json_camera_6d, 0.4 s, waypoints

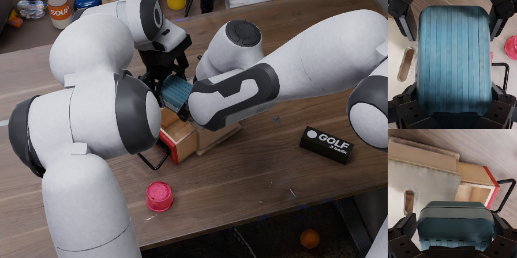R 3 -55 1333, -27 38 88, -62 64 -46, 85. L -54 -87 1359, 27 74 62, -62 62 -48, 74. Camera 1212, 0 -60 -80
{"right": {"position": [0.003, -0.055, 1.333], "rotation": [0.739, 0.671, -0.063, -0.617, 0.636, -0.464], "gripper": 0.085}, "left": {"position": [-0.054, -0.087, 1.359], "rotation": [0.739, 0.258, -0.622, -0.619, 0.625, -0.477], "gripper": 0.074}}

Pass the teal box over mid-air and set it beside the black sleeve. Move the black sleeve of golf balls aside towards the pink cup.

{"right": {"position": [-0.003, -0.057, 1.336], "rotation": [0.742, 0.667, -0.071, -0.613, 0.632, -0.474], "gripper": 0.085}, "left": {"position": [-0.054, -0.087, 1.359], "rotation": [0.739, 0.258, -0.622, -0.619, 0.625, -0.476], "gripper": 0.035}}
